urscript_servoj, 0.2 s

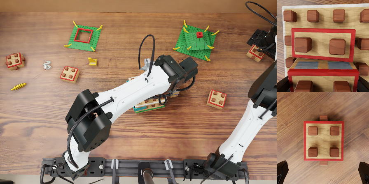R joints -25 139 125 -56 5 12, 495 -505 79, 28 -23 -93, -63 -78 0, 82. L joints -54 116 101 -78 -19 -67, 270 -20 131, 23 23 -95, 26 -95 -17, 63. Camera -7 14 837, 36 2 -93, 2 -100 -1
servoj([-0.4382, 2.4215, 2.1896, -0.9715, 0.0870, 0.2067]) # right
rq_move(35) # right
servoj([-0.9408, 2.0289, 1.7693, -1.3628, -0.3295, -1.1769]) # left
rq_move(85) # left

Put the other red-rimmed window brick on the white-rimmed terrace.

rq_move(32) # right
servoj([-0.8975, 1.9780, 1.7120, -1.3085, -0.2368, -1.1181]) # left
rq_move(195) # left
